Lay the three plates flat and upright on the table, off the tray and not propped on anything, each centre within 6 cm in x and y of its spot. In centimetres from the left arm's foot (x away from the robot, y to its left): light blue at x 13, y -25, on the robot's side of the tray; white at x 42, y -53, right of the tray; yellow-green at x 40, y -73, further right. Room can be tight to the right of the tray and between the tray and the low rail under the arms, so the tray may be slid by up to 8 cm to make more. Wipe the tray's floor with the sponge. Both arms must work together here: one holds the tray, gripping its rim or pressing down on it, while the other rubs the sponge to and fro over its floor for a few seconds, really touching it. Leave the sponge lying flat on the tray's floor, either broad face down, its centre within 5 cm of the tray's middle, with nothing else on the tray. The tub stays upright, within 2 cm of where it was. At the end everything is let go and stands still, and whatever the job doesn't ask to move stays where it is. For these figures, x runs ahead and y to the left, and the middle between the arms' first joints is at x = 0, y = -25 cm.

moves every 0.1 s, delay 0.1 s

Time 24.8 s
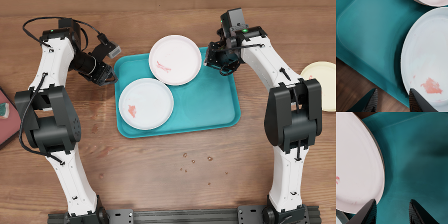C571 R527715368466592520592537487032 L450712354549587503566465434031

R490498507502500503500 L514510499498503495500
R492498506 L513510499498502495500
R492498506 L513509500499502495500
R492498505 L513507500499502496500
R493498505 L511506500499502496500
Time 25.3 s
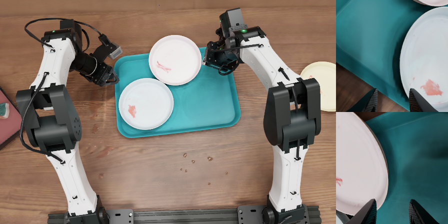C571 R526715369464591520591539486032 L451714354551586502565463433031

R494498505 L507504499
R495499503 L502502500
R497499502
hold
hold
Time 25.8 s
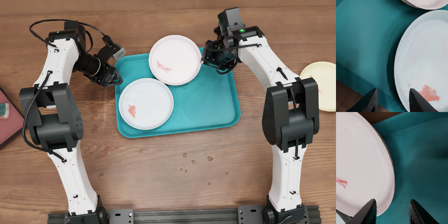C571 R524715370463590521591540487032 L453715353554584500563461433031

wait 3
R499504501 L502504499
R498508502 L506509498
R496514503 L511515496
R495516503499500499500 L514516495
R496514501 L514512495
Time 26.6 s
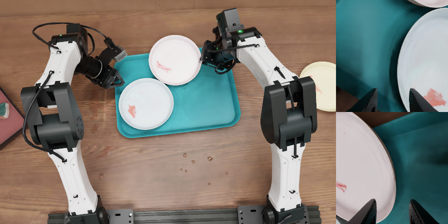C571 R523718371463590521591540487032 L455719353553585501562462431031

R496511502 L511509496
R498508503 L509508498
R499507504 L508508499
R499507503 L508508498
R499507502 L508509497
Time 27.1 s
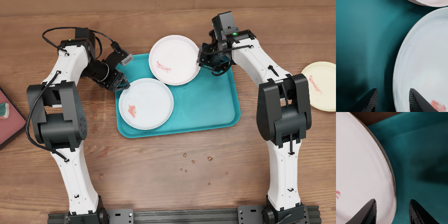C571 R521722372463590521591540487032 L458723353553585501562462431031

R499507502499501499500 L507509497
R499507502 L507509498
R500506502 L506507498
R501504500 L505505498
R502501500 L504503498
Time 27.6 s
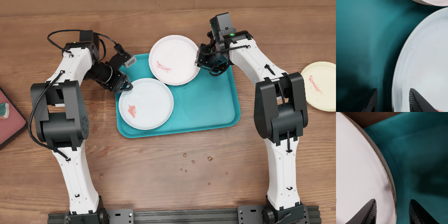C571 R520725373463591520590540487032 L460726353553585501562462431031

L503502498
R502500500 L502501498
R502500500 L502501498
L502501499
hold
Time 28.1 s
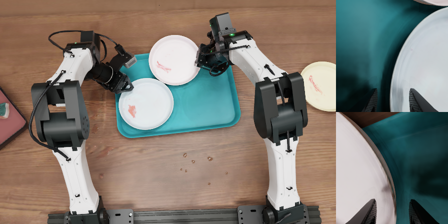C571 R520725373463591520591540486032 L461726352553585501562461432031

hold
hold
hold
hold
hold
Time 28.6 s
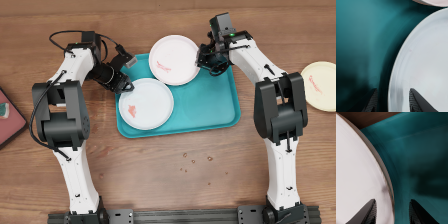C571 R520725373463591520591540486032 L461726352553585500563461433031

R500500499500500500469 L499500500500500501469
R500500499500500500469 L499500500500500501469
R500500499500500500489 L499500500500500501490
hold
hold
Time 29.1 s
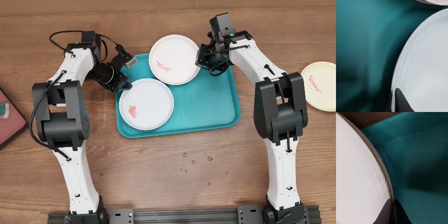C571 R520725373464591520591539486002 L461726352553585500563461433005

hold
R502492499502500501499 L500493497502500500496
R504485498503500501499 L500485494504500500496
R508471497503500501499 L500471489505500500496
R511457496503500501499 L500457486506501500496
R509458499505499502499 L500458495507501500496
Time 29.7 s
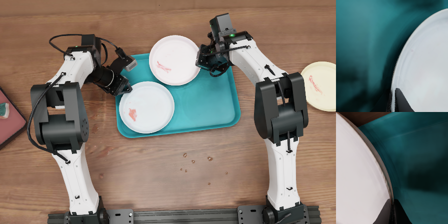C571 R521724372464591519591539486002 L461725349553585500563460434005

R505462505507499502499 L501465501507501499496
R505471505506499502499 L501478502505501499496
R505479504505499502499 L501484500503501499496
R505479504504499502499 L501484500503501499496
R505480504504500502499 L501484501503501499496
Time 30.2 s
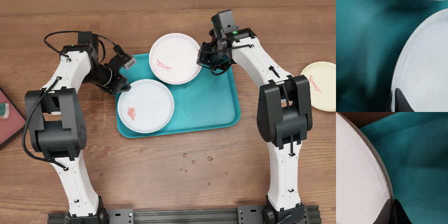C571 R521719371464591520591539487002 L461719348553585502563462432005

R504481503504500502499 L501485502504501499496
R501485502503499502499 L501487503504500499496
R499493500 L501492502
R499501499 L501497501
R500504499
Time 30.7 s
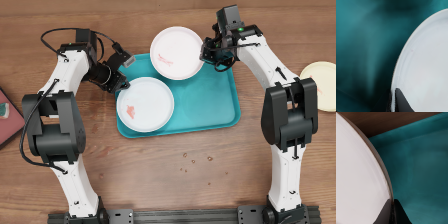C571 R522713372462589524590541489002 L461715348553585505563465431005

R500504499
R500504499
R501504499
R501504499
R501504499 L500502499
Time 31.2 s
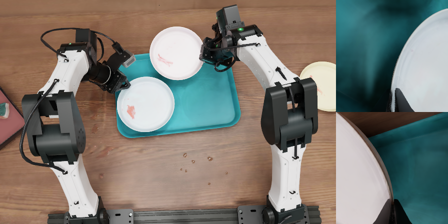C571 R522713372462589524590542489002 L462715348554584505563464431005

R500504499 L500502499
R500504499 L500502499
R500504499
R500504499
R500504499
R500504499
R500504499
R500504499
R500504499
R512504495498504500499 L503501490500498500496
R523504490497507500499 L506501481499495500496
R535501486497510500499 L510497472499492500496
R540487489500512501499 L513490471501491500496
R538475492503512502499 L514489471501490501496
R537473493504512502499 L514492470500489501496
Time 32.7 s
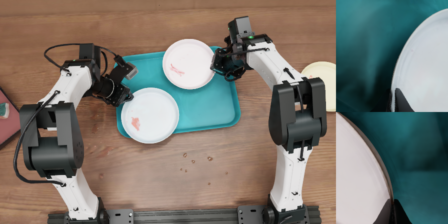C571 R534721365465592518589538476002 L465717337554584507567463436005

R537478491503512502499 L513495468499488501496
R537483489501513501499 L511497467498487501496
R538485488501513501499 L510497468498487502496
R538484488501513501499 L510497469498486502496
R539484488502512501499 L510497468499486502496
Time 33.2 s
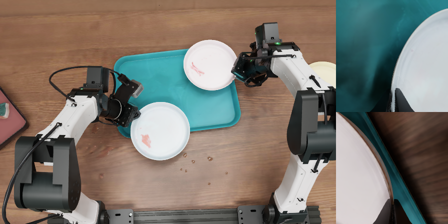C571 R552718358468593520583537459002 L472716321553584514575462446005

R540484489502512501499 L510498468499486502496
R539485488501512501499 L509499469498486502496
R538486488501512501499 L509500470498485502496
R538486486500512501499 L509500470498485502496
R538487485499512501499 L509500470498484503496
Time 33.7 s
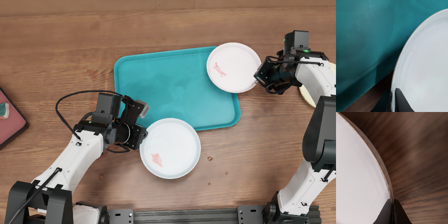C571 R569718352471593522575536444002 L478715304551584519581461456005

R538487485500512501499 L508500472499484503496
R538490485501510500499 L507503473499484503496
R537493484501508500499 L506506474499485502496
R534495486501507500499 L504507477499485502496
R522494491501503500499 L501505487500487503496
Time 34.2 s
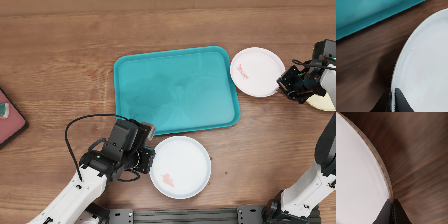C571 R585718345474594522565534432002 L483716290549584522584460464005

R511500495 L498510498501489503496
R503506499503498499499 L496515504502491503496
R501511500503498499499 L495518503501494503496
R502511500 L495518502500496504496
R503511500 L496514503501497503496
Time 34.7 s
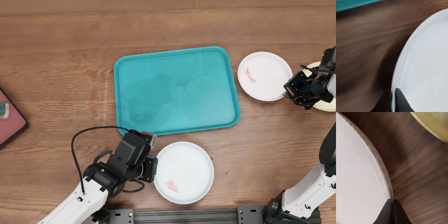C571 R589721343475594524563534430002 L484720286548584525587460471005

R503512499 L497512503502497503496
R502513499 L497510503502498503496
R501514498 L497510503501498504496
R501514499 L497510503501498504496
R501513499 L497509503502498503496
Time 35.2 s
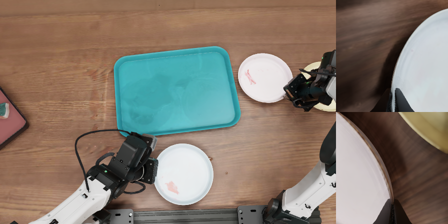C571 R590724343475594525563535431002 L485724286547585525587460472005

R501510499 L496506504502497503496
R500507499 L496504504502497503496
R500505500 L497502505502498503496
R500505501 L497502505502498503496
R500505501 L497502506502498503496
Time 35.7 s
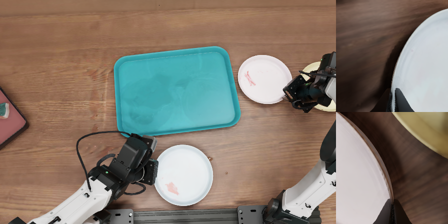C571 R590725343475594524563535431002 L484726285547585525587460472005

R500504500 L497502506502498503496
R500504500 L498501505502498502496
R500502500 L499500504
L499500503
L498500502
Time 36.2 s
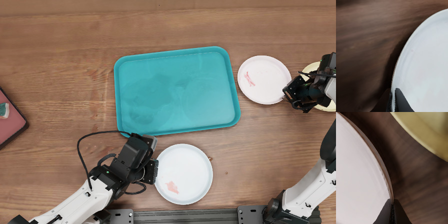C571 R590727343475594524564535431002 L484726286546585526588461473005

L498500502
L499500502
L499500502
L499500502
L499500502
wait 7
R500500500500500500526 L499500501500500501523
R500500500500500500526 L499500501500500501523
R500500500500500500517 L501498499500501499516
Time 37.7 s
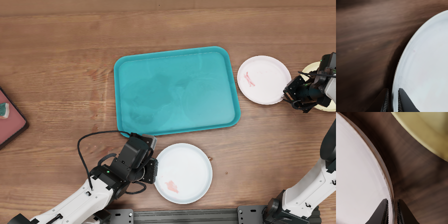C571 R590727343474594524564535431018 L483727287543586528589464474018

L505497497499502497500
L506497497499502497500
L505497497499502497500
R501496499501500500505 L502484496504502493540
R502491498502500499505 L499472494508502489540
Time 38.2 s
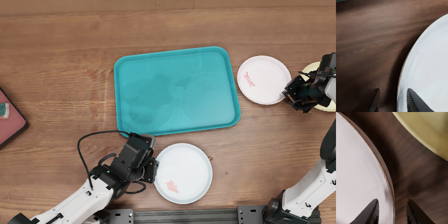C571 R590727343474593525564536432028 L483726287542586529590464474037

R502485498504500499500 L495462494508497490528
R503478499506500498500 L488467491503491494510
R503474501508500498500 L490474494500489497505
R504468503508497497500 L484471508500484497500
R503466502507495497500 L473474512499480499500
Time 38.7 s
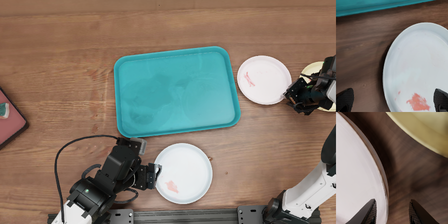C571 R591724341475593527563537432032 L480711283548579538588457477075

R502469501506495497500 L473479513499482500500
R503467504506493496500 L470485516499483500500
R504464506506491495500 L465492518498482501500
R505465508506491495500 L467496515498485501500
R504462510508491494500 L469497513498487501500
